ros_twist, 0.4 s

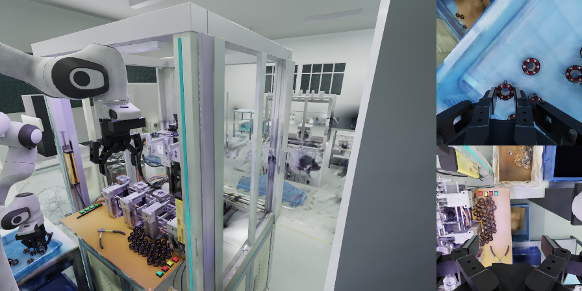R 327 -256 651, -1 2 -100, -100 5 1, 85. L 240 474 43, -1 0 -100, -81 58 0, 24. Camera 7 -815 897, 80 52 -29, 55 -84 0

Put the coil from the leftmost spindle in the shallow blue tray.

right_twist: {linear: {x: 0.000, y: 0.000, z: 0.000}, angular: {x: 0.00, y: 0.00, z: 0.00}}
right_gripper: {position: 0.085}
left_twist: {linear: {x: 0.001, y: 0.000, z: -0.002}, angular: {x: 0.00, y: 0.00, z: 0.00}}
left_gripper: {position: 0.000}
